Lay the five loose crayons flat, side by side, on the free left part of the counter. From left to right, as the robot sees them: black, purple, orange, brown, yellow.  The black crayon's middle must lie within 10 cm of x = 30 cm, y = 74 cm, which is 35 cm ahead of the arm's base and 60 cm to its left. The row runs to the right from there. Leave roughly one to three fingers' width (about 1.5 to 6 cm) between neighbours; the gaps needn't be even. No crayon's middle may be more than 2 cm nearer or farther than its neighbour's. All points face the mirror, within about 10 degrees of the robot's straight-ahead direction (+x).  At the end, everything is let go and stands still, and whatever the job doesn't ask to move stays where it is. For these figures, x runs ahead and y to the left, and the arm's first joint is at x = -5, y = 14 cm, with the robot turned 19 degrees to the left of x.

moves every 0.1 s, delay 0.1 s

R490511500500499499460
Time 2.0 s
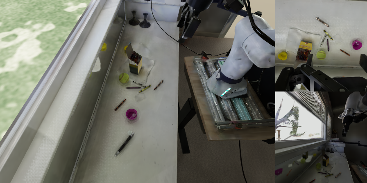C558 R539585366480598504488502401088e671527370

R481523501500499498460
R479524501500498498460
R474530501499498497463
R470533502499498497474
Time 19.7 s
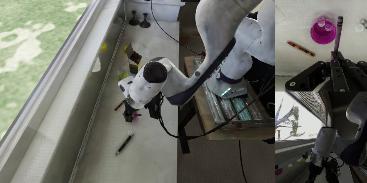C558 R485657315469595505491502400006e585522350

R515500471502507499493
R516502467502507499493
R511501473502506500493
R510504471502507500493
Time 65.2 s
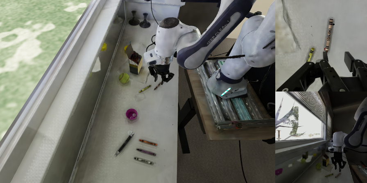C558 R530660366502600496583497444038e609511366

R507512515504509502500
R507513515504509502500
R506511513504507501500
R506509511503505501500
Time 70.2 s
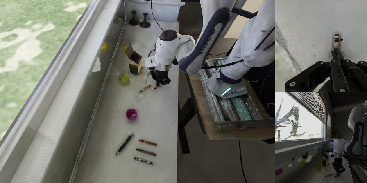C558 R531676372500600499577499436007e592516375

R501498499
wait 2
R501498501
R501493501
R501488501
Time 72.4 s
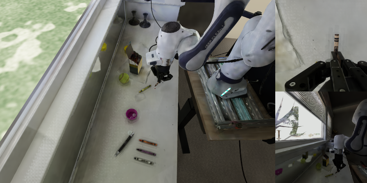C558 R532666372500600500577499436007e604512369

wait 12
R498500500
R498500500
R497499500
R496487491500507501493
R494476482501513501493
R492471469501517501493
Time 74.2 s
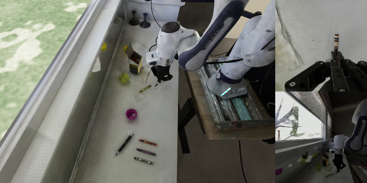C558 R531666371500600499576499435007e604512368

R493469460501519500493
R496473463501516500493
R497478462501516499493
R496482460501517499493
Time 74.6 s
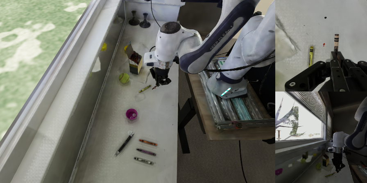C558 R528660361499600499566500425007e608511365

R497485464501516499493
R496488460501516499493
R495490458501517498493
R495492460501516498493
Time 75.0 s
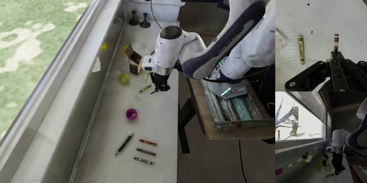C558 R525657349498600499555500416007e609511362

R494495457501516498493
R493498456501516498493
R493501457501516498493
R492503455501516497493
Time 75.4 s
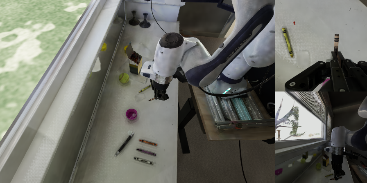C558 R523655337498600499542500409007e607512361

R491505454501516497493
R490507453501516497493
R490510452501516497493
R490513452501516497493
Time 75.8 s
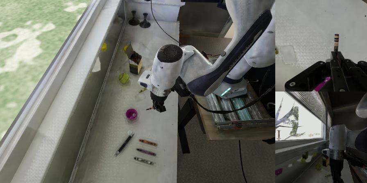C558 R520656323498600499529499404007e600513362

R491514453501516497493
R491518454502517497493
R490521457502519497493
R491519469502515498493
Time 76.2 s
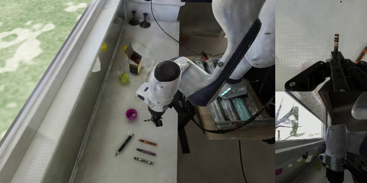C558 R518659308498600498514498401007e590517362

R492521476502516498493
R493522482503517498493
R494518487503515499493
R495518489503516499493
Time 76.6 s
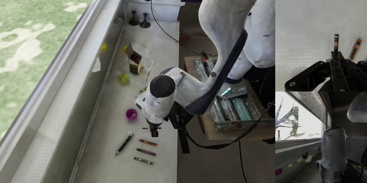C558 R516665300500600497499497400007e581522360

R495517491503516500493
R496514494503514501493
R496514495503515501493
R497512496502515501493
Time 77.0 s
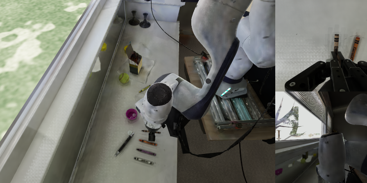C558 R515669298501600498486499401007e577525358

R496511497502514501493
R497510498502510502493
R497510498501506502493
R497508498501504502493
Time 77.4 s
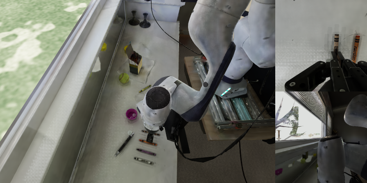C558 R515672298502600499475499403007e575526357

R497507499501503502493
R497505499502502502493
R498503499502502502493
R498502499502502502493
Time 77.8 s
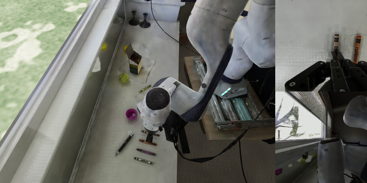C558 R515674298502600499473499404007e574527357

R498501499
R498502499
R498502499
R499503499
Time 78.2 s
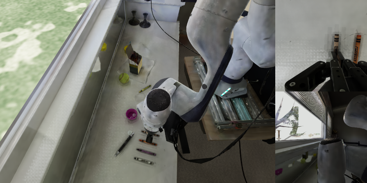C558 R515674297500600500473500404007e574527356

R499503500
R499502500500500500518
R499502500500500500518
R500501500500500500517
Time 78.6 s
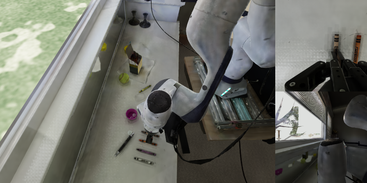C558 R515675297500600500472500404012e573528355

R500501500500500500508
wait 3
R500492500
R500483500
R500470507500494500500
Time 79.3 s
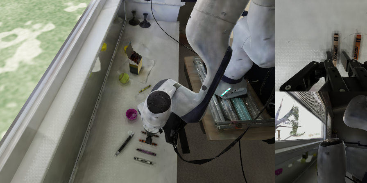C558 R514675297500600500472500404025e573527356

R502458514500487499500
R504455529501483498513
R506457543502482498513
R510463550502483498510
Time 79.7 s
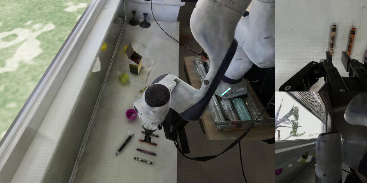C558 R511667298498600498481498402032e577524358

R513471555502484498500
R515476556502484498500
R516480556502484498500
R516483556502483498500
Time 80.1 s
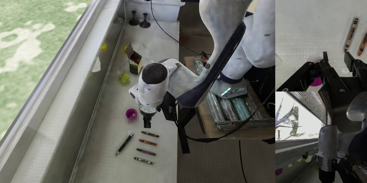C558 R509659312498600499496499400038e585519362

R516485556502483498500
R515487555502484498500
R514490555501484498500
R514492556501483498500
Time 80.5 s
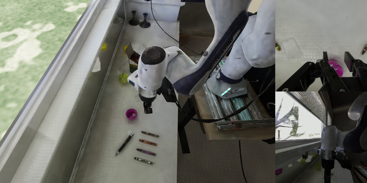C558 R509657326498600499511499401038e591516365

R513493554501484498500
R512496554501484498500
R512498553500484498500
R511499551500484498500
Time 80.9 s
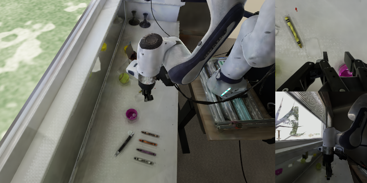C558 R509657341499600500525500403038e595515367

R511503548500484499500
R510504542500485499500
R510505535499486500500
R509505529499488500500
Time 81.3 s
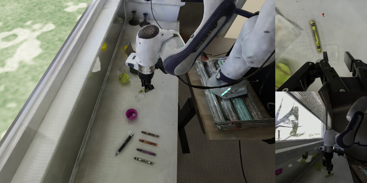C558 R509658355501600501538500408038e595515369

R508504519499491500500
R507506514499491500500
R507508510499491501500
R506510510499491501500
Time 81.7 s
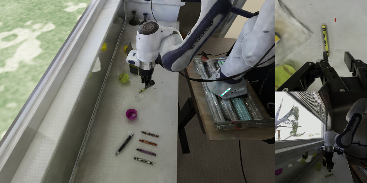C558 R510659361500600500545500411038e595515370

R507511511499491500500
R506511511500491500500
R505511511500491500500
R505511510500492500500
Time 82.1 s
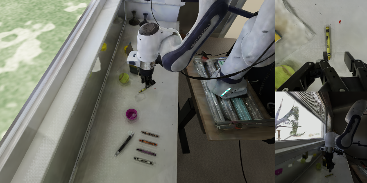C558 R510662362500600500551500414038e593515371

R505509509499493500500
R505506507499495500500
R505503506499496500500
R505501505500496500500
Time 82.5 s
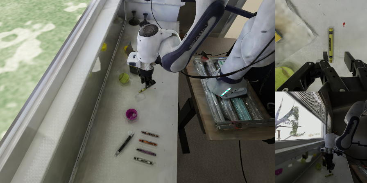C558 R510664364500600500554500416038e591516372

R505501504500496500500
R505501504500497500500
R505501504
R504500503
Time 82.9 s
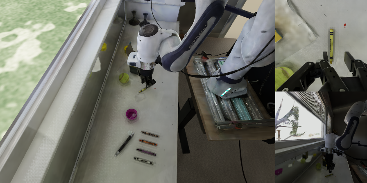C558 R510664364500600500556500417038e591516373

R503499501
R502498499
R501498499
R500498499
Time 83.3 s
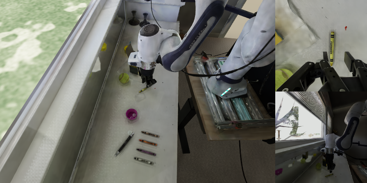C558 R511665365501600500557500418038e591516373

R500497500
R500498500
R500498501
R501498500
hold
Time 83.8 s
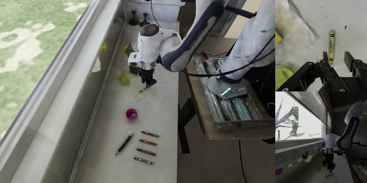C558 R511664365500600500557500418038e591516373

hold
hold
hold
hold
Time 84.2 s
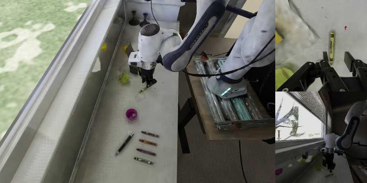C558 R511664365500600500557500418038e592516373

hold
R499509500
R498519500
R497525500
R496530501
R496530500
R495527499
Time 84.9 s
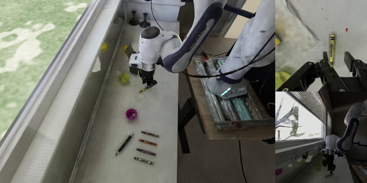C558 R512668365500600500557500418038e589517374

R494521498
R493516498
R492511499
R492509499
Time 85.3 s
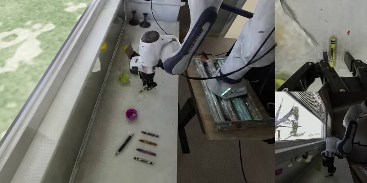C558 R513672365501600500557499418038e586519376

R491508499
R492508499
R492509499500500500489
R493509499500500500489
R494508499500500500481
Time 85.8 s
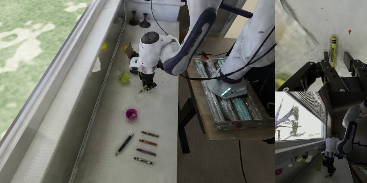C558 R512673365500600500557500418031e584519376

R496506500500500500489
R497504500500500500492
R498503500
R498501500500500500484
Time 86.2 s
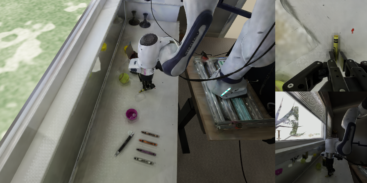C558 R511675365500600500557500418015e582521376

R499501500500500500484
R499500500500500500484
R499500500500500500493
R499500500500500500493
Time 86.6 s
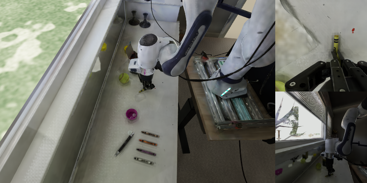C558 R511676365500600500557500418006e582521376

R499500500500500500493
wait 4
R500495500
R500490500
R501477500
R502466500
R505468500
R507473502
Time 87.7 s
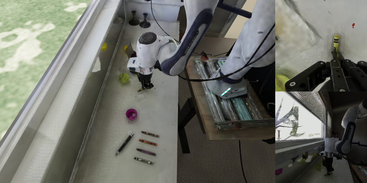C558 R509672365499600500556500417007e583520376

R509482503
R511490503
R512493503
R512494503
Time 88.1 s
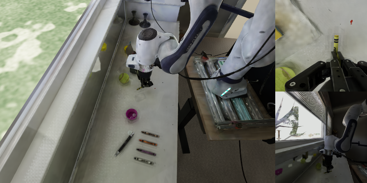C558 R508668365498600500555501417007e587518374

R510494502
R508494502
R505496501
R503498500
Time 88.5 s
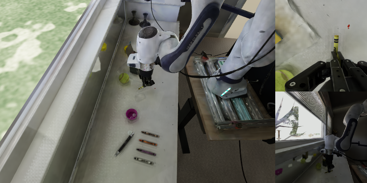C558 R510667365501600500556499417007e588517374

hold
hold
hold
R498501500
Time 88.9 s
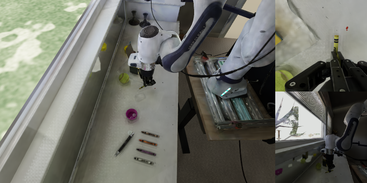C558 R511666365501600500557500418007e590517374

R498501500
R498501500
R498501500
R498501500
R498501500
R498501500
R498501499
R498501499
R498501499
R498501499
R498501499
R499489491500506500493
R500476482500511500493
R503472469500514500493
R507470459502515500493
R510472456502515500493
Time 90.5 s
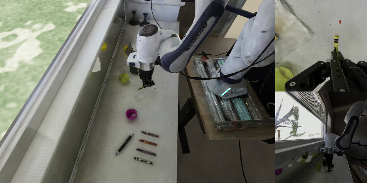C558 R510663360500600498550498413007e592516372

R512478454502515500493
R512484455502516500493
R513489456502516500493
R513494456502516499493
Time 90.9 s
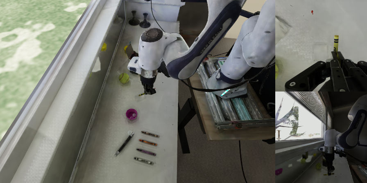C558 R511658345500600498538498408007e596514367

R512497455502516499493
R510498455502516499493
R508503455502515499493
R507508455502515499493
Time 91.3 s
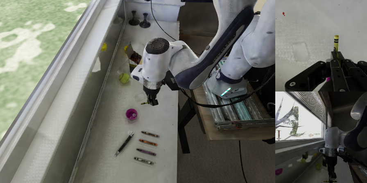C558 R514657331499600498525498403007e596514364

R506512457503514499493
R505519458502516499493
R503523459502518499493
R501520470502514500493
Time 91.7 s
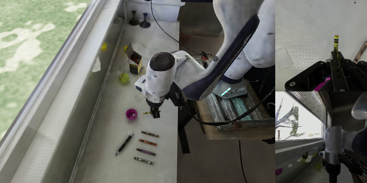C558 R517659318500600499511499401007e593516362

R498523476501515500493
R496523481501516501493
R495520486501513502493
R496521488501514502493
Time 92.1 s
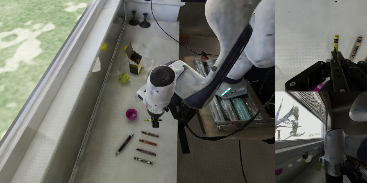C558 R518664311502600500497500400007e586519361

R497520490501515502493
R497517492501513502493
R497515494500514502493
R496514495500514502493
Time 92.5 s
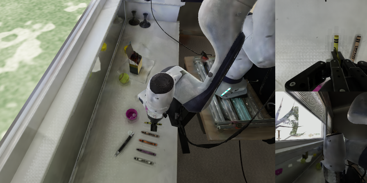C558 R519669308502600500485500401007e582521359

R496512496501513502493
R497512497501509502493
R497512497501506502493
R497510497501503502493
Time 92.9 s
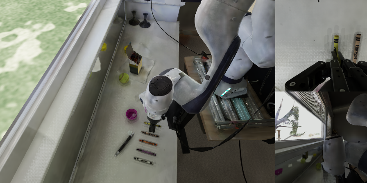C558 R518672308502600499474500403007e580523359

R497509497501502502493
R497506497501502502493
R497505497500502503493
R497504497500502503493
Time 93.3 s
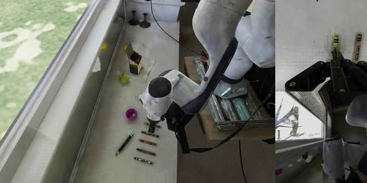C558 R518673308502600499473500404007e579524358

R498504498
R500504498
R501504499
R500503500
